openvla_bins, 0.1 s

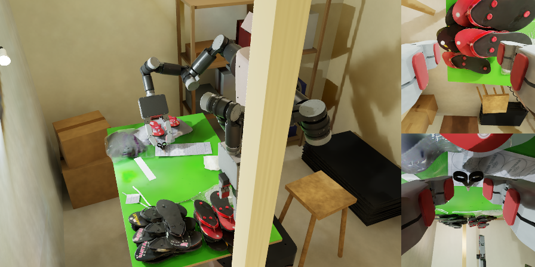R -205 53 1821, 24 96 -14, 95 -20 25, 49. L 115 273 1287, 4 82 57, -35 -53 77, 106. Camera 1120, 0 -83 -56

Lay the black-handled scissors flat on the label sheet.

128 131 129 128 128 128 117 128 128 128 128 128 128 255
